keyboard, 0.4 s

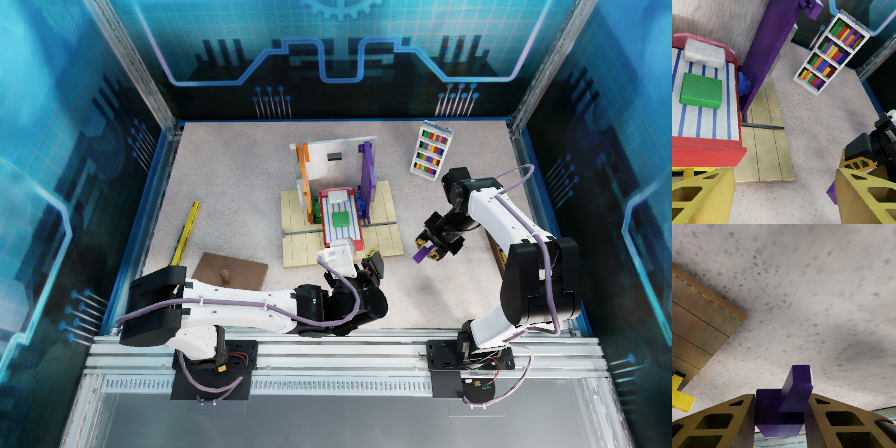R 210 852 392, -35 93 -9, 70 20 -69, 21. L 40 746 333, 28 33 90, 88 -47 -10, 50. Camera 942, -2 88 48, 100 2 0

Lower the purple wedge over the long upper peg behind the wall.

R> a62 r48 w4 k19 e24 j17 x21 L> d6 f9 w3 q10 l29
